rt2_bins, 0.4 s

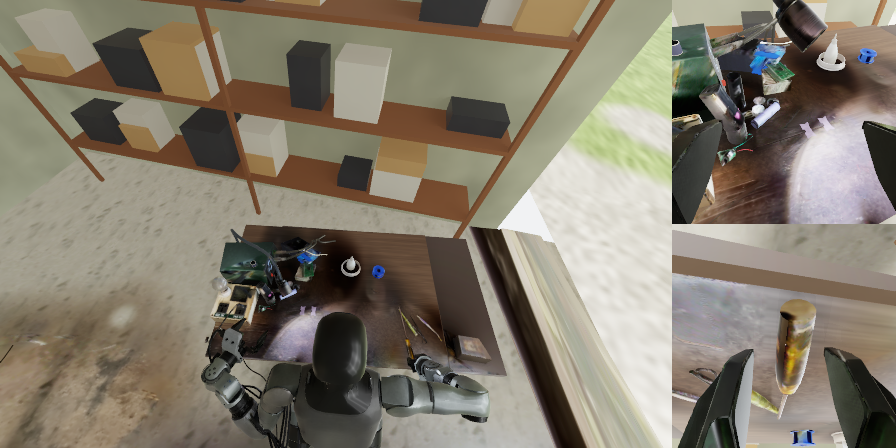R 167 -276 24, 41 10 -90, -23 97 0, 38. L 154 284 225, 90 -34 -26, -35 -94 3, 82. Camera -108 23 1121, 62 4 -78, 10 -99 3

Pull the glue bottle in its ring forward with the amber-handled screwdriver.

0 128 128 125 128 129 128 255 128 128 128 128 128 128 0
